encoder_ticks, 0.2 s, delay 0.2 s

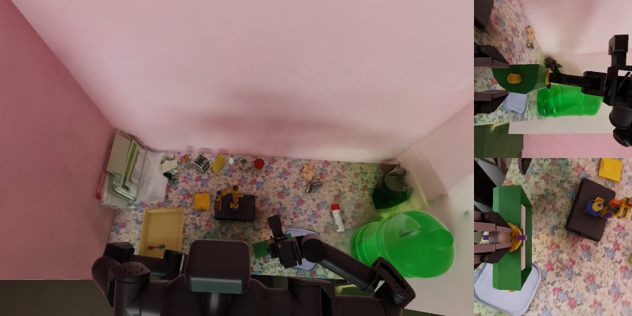R joints -2 -73 35 -146 -121 44 -72, 207 -196 194, 22 8 -97, 34 -94 0, 16. L joints -24 42 -106 -95 10 -33 26, 157 -53 129, 36 -93 -7, -93 -35 -10, 34. Camera 65 -43 1399, 40 2 -92, 6 -100 1
2020,1222,2447,383,675,2547,1230,16,1772,2531,846,966,2165,1669,2343,34

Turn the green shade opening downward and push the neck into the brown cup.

2020,1222,2447,383,676,2547,1230,0,1760,2482,845,1047,2094,1625,2382,35
